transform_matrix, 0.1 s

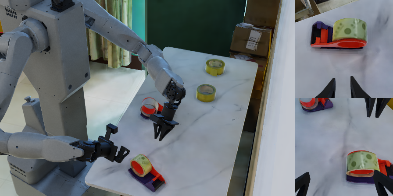R 560 -235 161, 12 83 -54, 99 -10 8, 89. L 657 -81 153, -5 -53 -84, -99 10 0, 20. Base. Head 0 54. Camera 1353 -1212 1408, -44 65 -62, 83 56 0
right matrix: -0.012 0.992 0.122 0.560 0.546 -0.096 0.833 -0.235 0.838 0.077 -0.540 0.161; gripper: 0.089
left matrix: -0.089 -0.995 -0.055 0.657 -0.839 0.104 -0.535 -0.081 0.537 -0.001 -0.843 0.153; gripper: 0.020
base: 0.000 0.000 0.000
head: 0.000 0.948

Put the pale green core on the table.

right matrix: -0.013 0.992 0.122 0.560 0.544 -0.095 0.834 -0.235 0.839 0.077 -0.539 0.161
left matrix: -0.089 -0.995 -0.055 0.657 -0.839 0.105 -0.534 -0.082 0.537 -0.001 -0.843 0.153; gripper: 0.021
base: 0.010 -0.002 -0.005
